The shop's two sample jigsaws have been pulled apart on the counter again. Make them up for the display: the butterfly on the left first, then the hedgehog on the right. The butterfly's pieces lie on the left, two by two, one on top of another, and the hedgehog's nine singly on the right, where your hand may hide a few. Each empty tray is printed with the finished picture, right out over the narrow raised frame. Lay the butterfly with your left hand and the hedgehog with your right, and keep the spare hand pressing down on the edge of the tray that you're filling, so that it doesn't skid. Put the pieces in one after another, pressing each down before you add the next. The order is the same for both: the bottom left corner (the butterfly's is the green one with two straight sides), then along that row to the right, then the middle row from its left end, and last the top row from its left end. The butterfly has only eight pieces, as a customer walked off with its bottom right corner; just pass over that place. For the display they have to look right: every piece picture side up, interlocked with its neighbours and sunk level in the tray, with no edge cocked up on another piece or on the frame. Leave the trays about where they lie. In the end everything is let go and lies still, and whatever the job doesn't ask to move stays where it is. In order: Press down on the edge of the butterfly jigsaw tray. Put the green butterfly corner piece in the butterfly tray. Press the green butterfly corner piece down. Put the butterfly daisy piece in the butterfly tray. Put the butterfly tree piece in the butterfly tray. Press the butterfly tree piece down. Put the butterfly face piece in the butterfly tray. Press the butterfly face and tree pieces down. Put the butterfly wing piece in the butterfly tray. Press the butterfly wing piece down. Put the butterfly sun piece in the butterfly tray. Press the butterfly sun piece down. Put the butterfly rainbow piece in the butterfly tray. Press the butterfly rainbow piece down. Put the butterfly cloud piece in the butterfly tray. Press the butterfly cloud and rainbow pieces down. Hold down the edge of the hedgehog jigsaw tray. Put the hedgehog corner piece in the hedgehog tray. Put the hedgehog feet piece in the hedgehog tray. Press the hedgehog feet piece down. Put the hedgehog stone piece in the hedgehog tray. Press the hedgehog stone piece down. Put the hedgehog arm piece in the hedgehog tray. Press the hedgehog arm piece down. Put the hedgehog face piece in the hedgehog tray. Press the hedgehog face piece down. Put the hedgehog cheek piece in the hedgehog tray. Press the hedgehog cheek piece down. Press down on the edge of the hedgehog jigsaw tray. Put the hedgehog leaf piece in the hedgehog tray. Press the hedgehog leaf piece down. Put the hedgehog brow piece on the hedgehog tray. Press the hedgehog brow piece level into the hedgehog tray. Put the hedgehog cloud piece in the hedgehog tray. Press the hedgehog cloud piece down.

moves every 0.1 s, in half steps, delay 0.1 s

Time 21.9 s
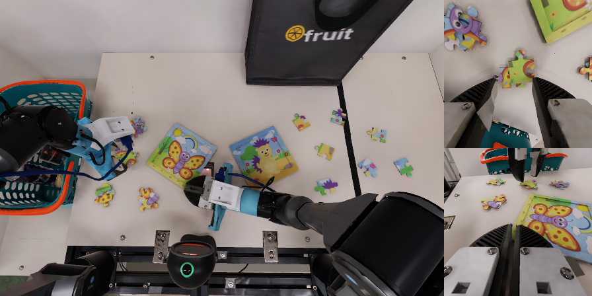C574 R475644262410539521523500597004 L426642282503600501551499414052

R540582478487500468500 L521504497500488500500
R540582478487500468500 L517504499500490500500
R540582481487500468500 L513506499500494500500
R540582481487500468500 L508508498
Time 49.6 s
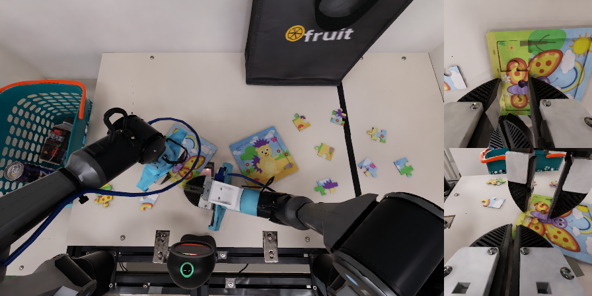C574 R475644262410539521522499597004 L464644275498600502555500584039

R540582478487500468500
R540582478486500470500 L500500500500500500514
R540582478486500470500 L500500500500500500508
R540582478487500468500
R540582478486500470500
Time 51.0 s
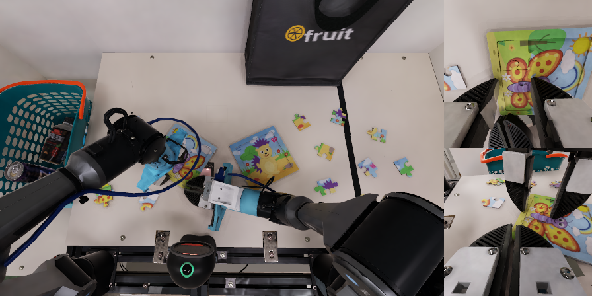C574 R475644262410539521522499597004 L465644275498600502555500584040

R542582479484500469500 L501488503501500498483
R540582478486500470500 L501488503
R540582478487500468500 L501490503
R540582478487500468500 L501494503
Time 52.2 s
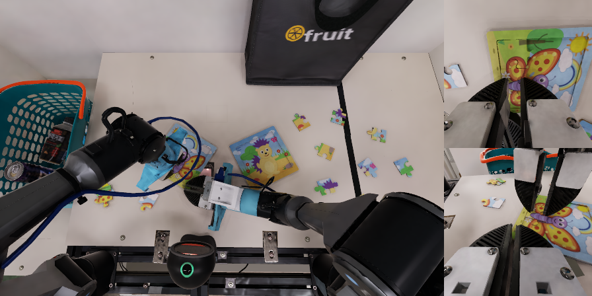C574 R475644262410539521522499597004 L465644275498600502555500584017

R540582478486500470500 L492522490
R540582478486500470500 L494518494
R540582478487500468500 L498516496
R540582478486500470500 L497514498
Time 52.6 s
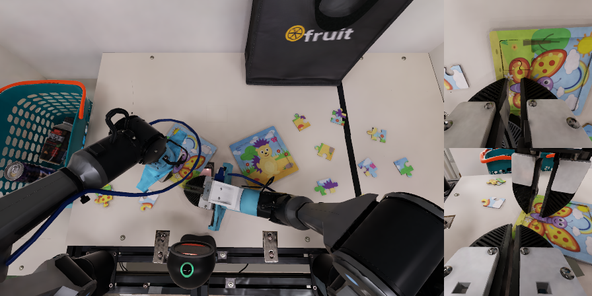C574 R475644262410539521522499597004 L464645274497600500555501584017

R540582478486500470500 L497514498
R540582478486500470500 L497514498
R540582478486500470500 L498512496
R540582478486500470500 L497512498
R540582478486500470500 L497512498
R540582478486500470500 L501502503500500500500
R540582478486500470500 L505492508504502498500
R540582478486500470500 L503484507
R540582478486500470500 L503478507
R540582478486500470500 L490466501503506499536
R540582478486500470500 L477458495503512499536
R540582478486500470500 L443458478502526501522
R540582478486500470500 L415466466502536501500
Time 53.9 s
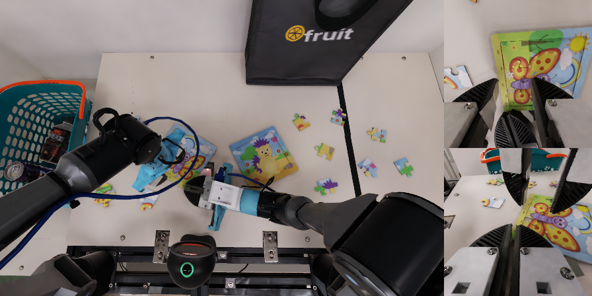C574 R475644262410539521522499597004 L464641274498600502557499582048

R540582478486500470500 L387480451500548504500
R540582478486500470500 L374488445500556504500
R540582478486500470500 L368496443500560504500
R540582478486500470500 L366502442500562504500
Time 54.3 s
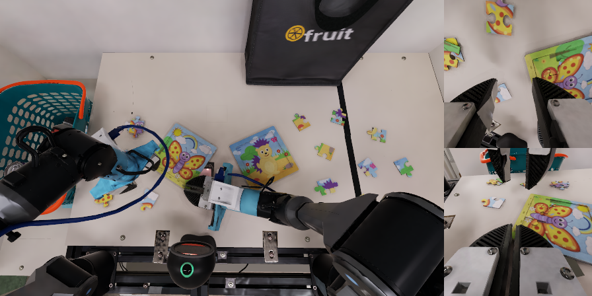C574 R475644262410539521522499597004 L444637267499600504577498564052

R540582478486500470500 L377512447498558503500
R540582478486500470500 L391518451498554503500
R540582478486500470500 L422522466499540502500
R540582478486500470500 L448522477500528500500
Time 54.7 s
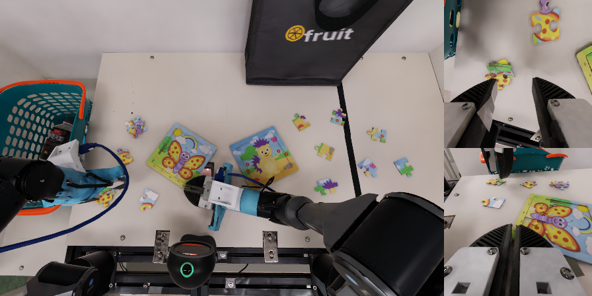C574 R475644262410539521522499597004 L423639258498600502592501538052

R540582478486500470500 L474518493504516498500
R540582478486500470500 L490514501506510499500
R540582478486500470500 L498508503504504498500
R540582478486500470500 L502504504
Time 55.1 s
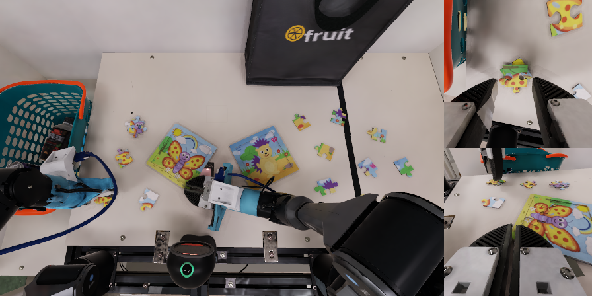C574 R475644262410539521522499597004 L418642256499600501596501529052

R540582478486500470500 L502500504
R540582478486500470500
R540582478486500470500
R540582478486500470500
R540582478486500470500
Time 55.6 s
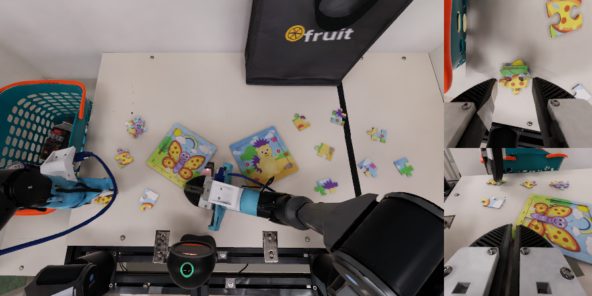C574 R475644262410539521522499597004 L418642256499600502596500528052

R540582478486500470500
R540582478486500470500
R540582478486500470500
R540582478486500470500 L499502502
R540582478486500470500 L498504503
R540582478486500470500 L498506503502500501500
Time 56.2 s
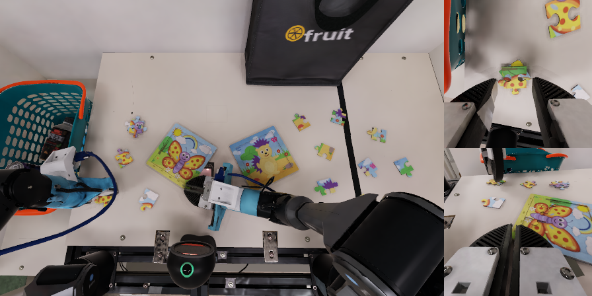C574 R475644262410539521522499597004 L418642256500600503596500529052

R540582478484500469500 L498510503
R540582478486500470500 L499514502
R540582478487500468500 L499516502
R540582478487500468500 L497516501
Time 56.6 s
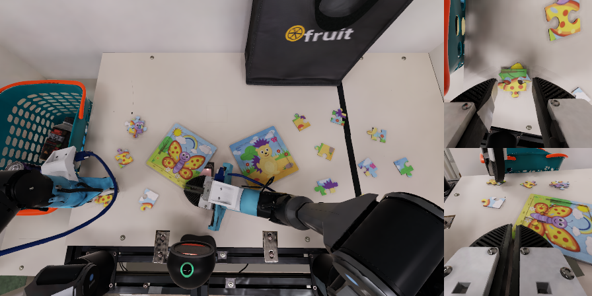C574 R475644262410539521522499597004 L418643257500600504596499529052

R540582478486500470500 L498516499
R540582478486500470500 L498512499
R540582478487500468500 L498508499
R540582478486500470500 L498506499
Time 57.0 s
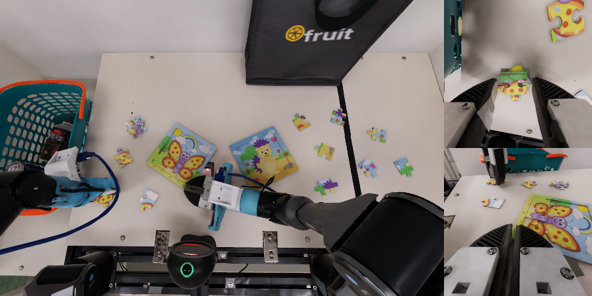C574 R475644262410539521522499597004 L418645257500600504596499529052

R540582478486500470500 L499504497
R540582478486500470500 L499504497
R540582478486500470500 L499504497
R540582478486500470500 L499504497
R540582478486500470500
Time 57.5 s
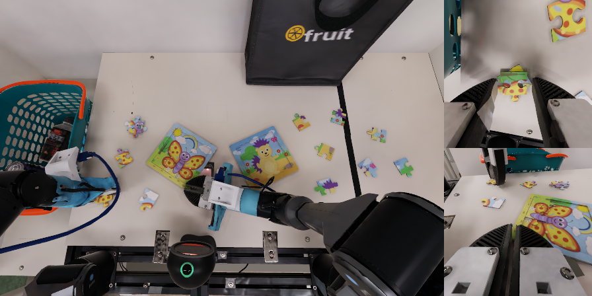C574 R475644262410539521522499597004 L418645257500600504596499529052

R540582478486500470500
R540582478486500470500
R540582478486500470500
R540582478486500470500 L500500500500500500481
R540582478486500470500 L500500500500500500481
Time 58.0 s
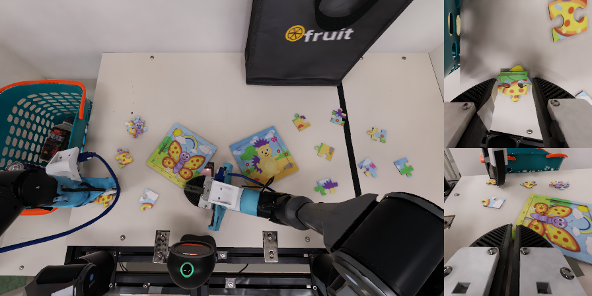C574 R475644262410539521522499597004 L418646257500600503596499529048

R540582478486500470500 L500500500500500500489
R540582478486500470500 L500500500500500500495
R540582478486500470500 L500500500500500500495
R540582478486500470500 L500500500500500500495
R540582478486500470500 L500492500500500500505
R540582478486500470500 L500484500
R540582478486500470500 L514472508500494500500
R540582478486500470500 L524458522501488498500
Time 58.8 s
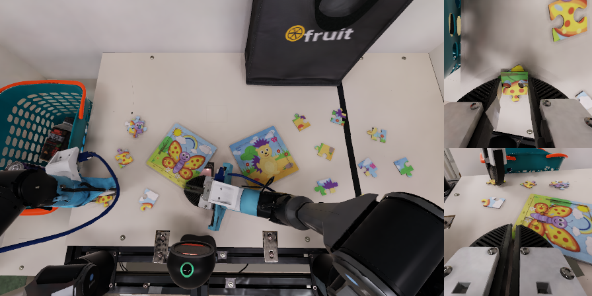C574 R475644262410539521522499597004 L418645257499600503596500529039

R540582478486500470500 L552454545503472499500
R540582478486500470500 L572458562501462498500
R540582478486500470500 L596468577499450497500
R540582478486500470500 L609476587499442497500
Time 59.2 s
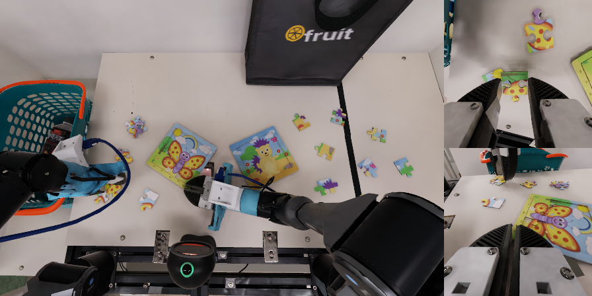C574 R475644262410539521522499597004 L425640263500600504592499539039

R540582478486500470500 L615482591498438499500
R540582478486500470500 L616486594498436499500
R540582478486500470500 L605494585500442500500
R540582478486500470500 L596498577500448500500
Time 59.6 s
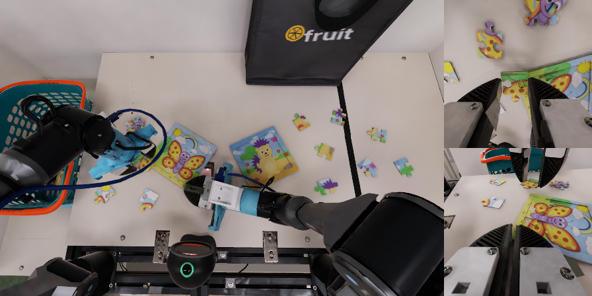C574 R475644262410539521522499597004 L447639280500600503572498569039

R540582478486500470500 L571504556500460500500
R540582478486500470500 L550508541499470502500
R540582478486500470500 L529510518499482502500
R540582478486500470500 L517508506499492502500
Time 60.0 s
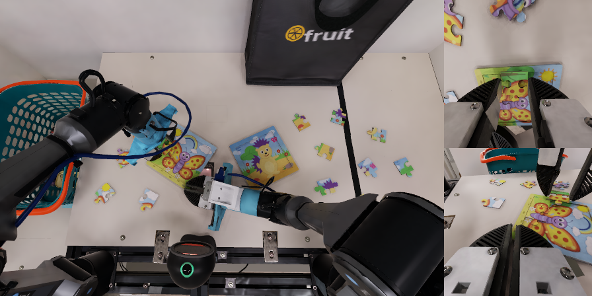C574 R475644262410539521522499597004 L459641290499600502555499583039

R540582478486500470500 L510506499
R540582478486500470500 L508504503
R540582478486500470500 L507500504
R540582478486500470500 L505498503
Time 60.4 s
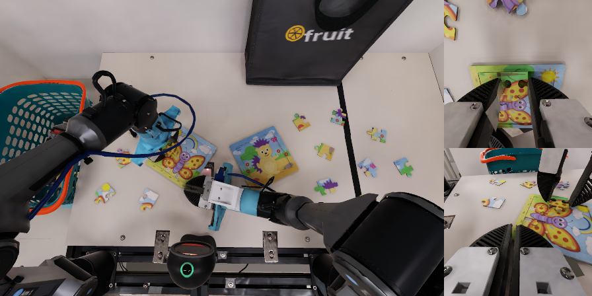C574 R475644262410539521522499597004 L460643289498600501554501584039

R540582478486500470500 L503496502
R540582478486500470500 L503496502
R540582478486500470500 L503496502
R540582478486500470500 L501496503
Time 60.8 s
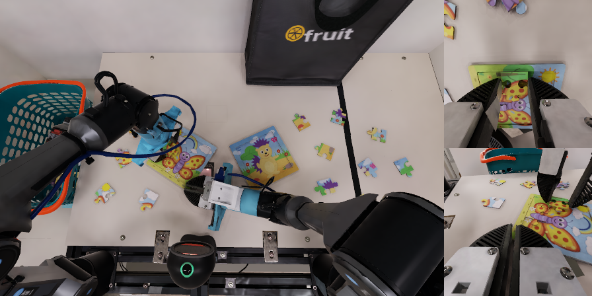C574 R475644262410539521522499597004 L460644289498600501554501584039

R540582478486500470500 L501496503
R540582478486500470500 L501496503
R540582478486500470500 L501496503
R540582478486500470500 L501496503
R540582478486500470500 L502496501
R540582478486500470500 L502496501
R540582478486500470500
R540582478486500470500
R540582478486500470500
R540582478486500470500 L502500501
R540582478486500470500 L504502500
R540582478484500469500 L504504500
R540582478486500470500 L504506500
R540582478487500468500 L503506499
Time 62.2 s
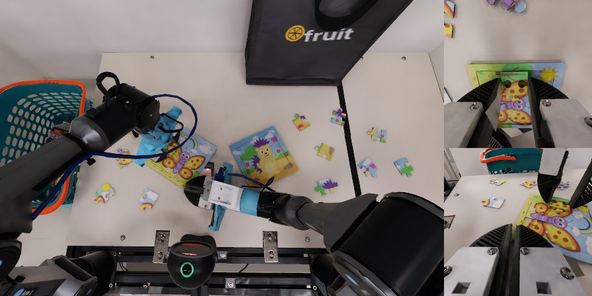C574 R475644262410539521522499597004 L461644289498600501554500584039

R540582478487500468500 L500506500
R540582478486500470500 L500506500
R540582478486500470500 L499506497
R540582478487500468500 L499506497
R540582478486500470500 L499504497
R540582478484500469500 L499504497
R540582478486500470500 L499504497
R540582478487500468500 L499504497
R540582478487500468500 L498504499
R540582478486500470500
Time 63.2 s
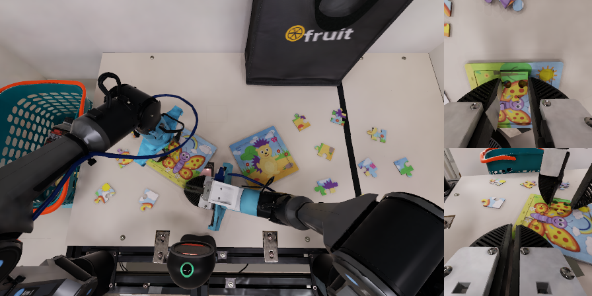C574 R475644262410539521522499597004 L461644289498600502554500584039

R540582478486500470500
R540582478487500468500
R540582478487500468500
R540582478486500470500 L492492502
R542582479484500469500 L488482504
R540582478486500470500 L491484504
R540582478487500468500 L495486504
R540582478487500468500 L499490502
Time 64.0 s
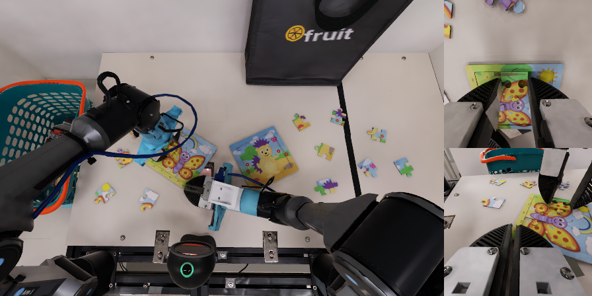C574 R475644262410539521522499597004 L461644290498600501553500585039

R540582478486500470500 L502494501
R540582478487500468500 L503496499
R540582478487500468500 L503498499
R540582478484500469500 L503500499
R542582479484500469500 L504502498
R540582478487500468500 L502502497
R540582478487500468500
R540582478487500468500
R542582479487500468500
R542582479486500470500
R540582478486500470500
R540582478486500470500
R540582478486500470500
R540582478486500470500
R540582478486500470500
R540582478486500470500 L495490504
R540582478486500470500 L490482505
R540582478484500469500 L492484505
R540582478486500470500 L497486505
R540582478487500468500 L498490503
R540582478487500468500 L501494503
R540582478486500470500 L502496504
R540582478486500470500 L503500502
R540582478487500468500 L503502502
R540582478487500468500 L502502501
R540582478484500469500 L501502498
R542582479486500470500
R540582478487500468500
R540582478487500468500
R540582478486500470500
R542582479486500470500
R540582478487500468500
R540582478486500470500
R540582478486500470500
R540582478486500470500
R540582478486500470500 L495492504
R540582478484500469500 L490484505
R540582478486500470500 L491486506
R540582478487500468500 L496486507
R540582478487500468500 L500490504
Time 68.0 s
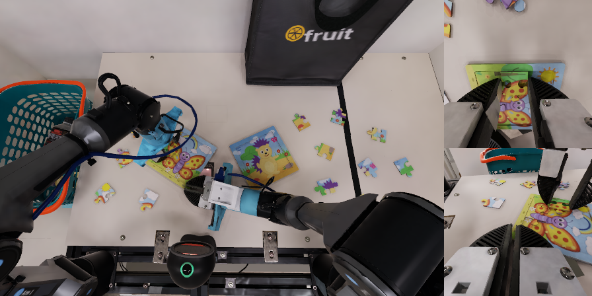C574 R474644262410539521522499597004 L461644289498600501553500585039

R540582478486500470500 L501494503
R540582478486500470500 L501496503
R540582478487500468500 L502498504
R540582478486500470500 L503500502
R540582478484500469500 L503502502
R540582478486500470500
R540582478487500468500
R540582478487500468500
R540582478486500470500
R540582478487500468500
R540582478487500468500
R540582478484500469500
R542582479486500470500
R540582478487500468500
R540582478487500468500
R540582478486500470500 L496490502
R542582479486500470500 L490482505
R540582478486500470500 L491484506
R540582478486500470500 L495486504
R540582478486500470500 L497492501
R540582478486500470500 L498496499
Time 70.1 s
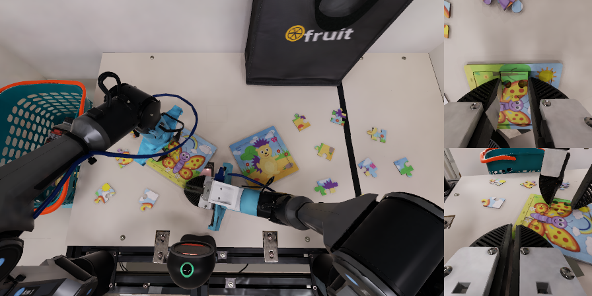C574 R474644262410539521522499597004 L461644290498600502553499584039

R540582478486500470500 L501498498
R540582478486500470500 L501500498
R540582478486500470500 L501502498
R540582478486500470500 L502504497
R540582478486500470500 L500504496
R540582478486500470500 L498504496
R540582478484500469500 L498504496
R540582478484500469500 L498504496
R540582478487500468500 L498504496
R540582478487500468500
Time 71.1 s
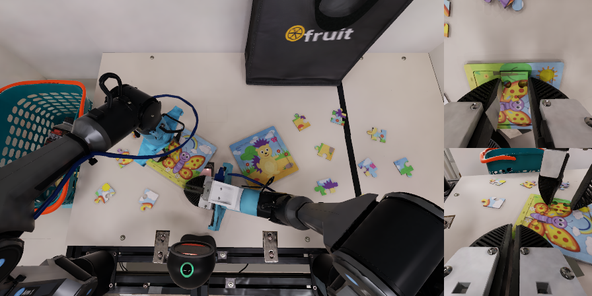C574 R474644262410539521522499597004 L461644289498600502554500584039

R540582478487500468500
R540582478487500468500
R542582479487500468500
R542582479486500470500
R542582479484500469500 L500498500500500500514
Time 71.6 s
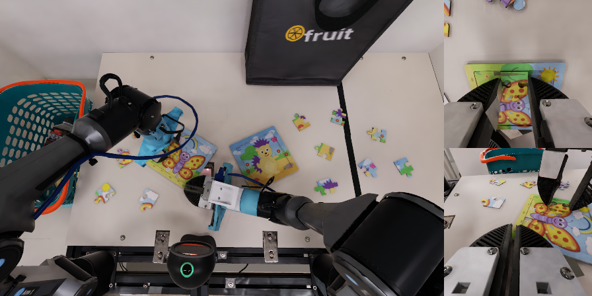C574 R474644262410539521522499597004 L461645289498600501554500584039

R540582478486500470500 L500498500500500500508
R540582478487500468500
R540582478487500468500
R540582478486500470500
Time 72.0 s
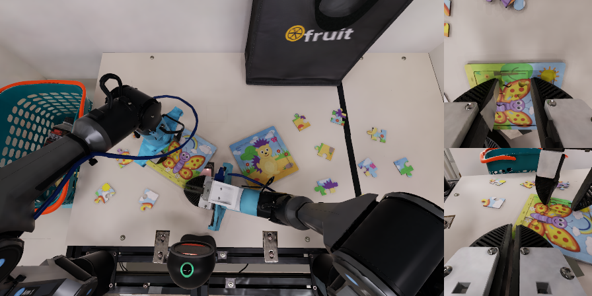C574 R474644262410539521522499597004 L461645289498600501554500584047

R540582478486500470500
R540582478487500468500
R540582478486500470500 L500492500
R540582478484500469500 L500486500
R540582478486500470500 L501484503
R540582478487500468500 L501482503
R540582478487500468500 L501482503
R540582478486500470500 L501484503
R540582478486500470500 L502486504
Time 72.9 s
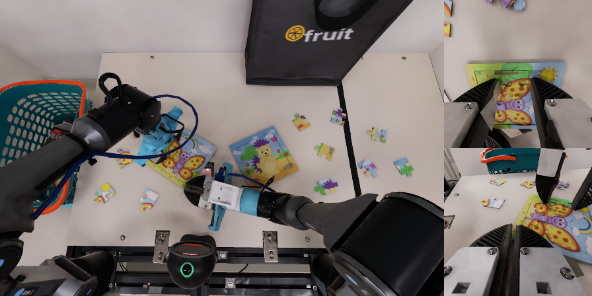C574 R474644262410539521522499597004 L461644289498600501554500584047

R540582478487500468500 L502486504
R540582478484500469500 L501488503
R540582478484500469500 L501490503
R540582478487500468500 L500494500
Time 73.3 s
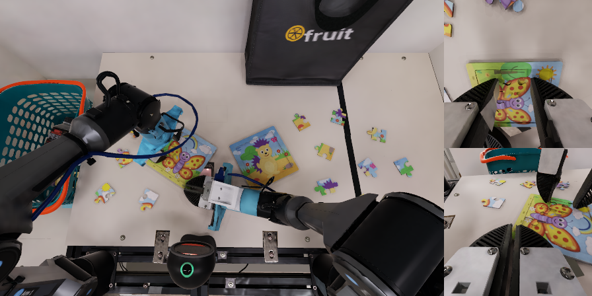C574 R474644262410539521522499597004 L461643289498600502554500584047

R540582478487500468500
R540582478487500468500
R542582479487500468500
R542582479486500470500
R542582479486500470500 L500500500500500500470
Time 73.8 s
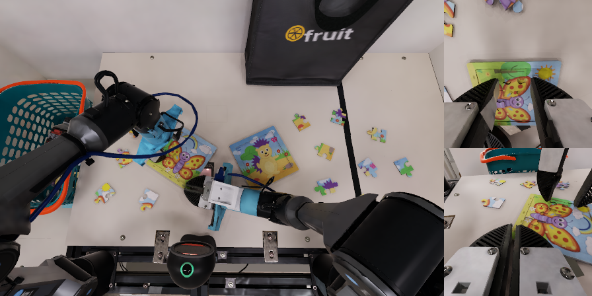C574 R474644262410539521522499597004 L461642289498600502554499584047

R540582478486500470500 L500500500500500500470
R540582478486500470500 L500500500500500500483
R540582478486500470500
R540582478486500470500
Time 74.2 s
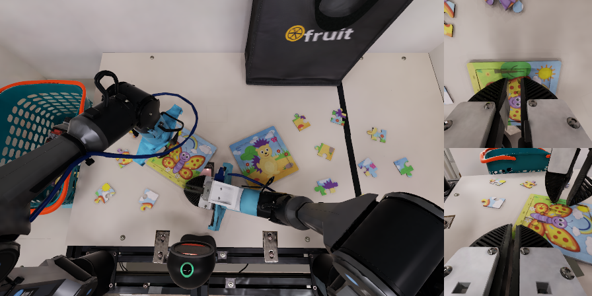C574 R474644262410539521522499597004 L461642289498600502554499584017

R540582478486500470500
R540582478484500469500
R540582478486500470500 L500506500
R540582478487500468500 L500510500
R540582478487500468500 L500514500
R540582478486500470500 L500520500
R540582478486500470500 L497528493496500502500
R540582478486500470500 L494534487493500503500
R540582478486500470500 L489544479488500504500
R540582478484500469500 L486550473484500507500
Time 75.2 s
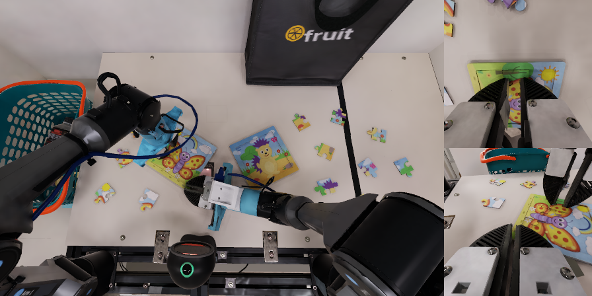C574 R474644262410539521522499597004 L461644289497600501554501584017

R540582478486500470500 L489544476487500506500
R540582478487500468500 L491538480490498505500
R540582478487500468500 L491538480490498505500
R540582478486500470500 L491538480490500505500
R540582478486500470500 L491538480490500505500
R540582478486500470500 L491538480490500505500
R540582478486500470500 L491538480490500505500
R540582478486500470500 L491538480490500505500
R540582478484500469500 L491538480490500505500
R540582478486500470500 L491538480490500505500
R540582478487500468500 L499514497497500501500
R540582478487500468500 L506490513505500496500
R540582478486500470500 L505482510505500496500
R540582478486500470500 L505478508
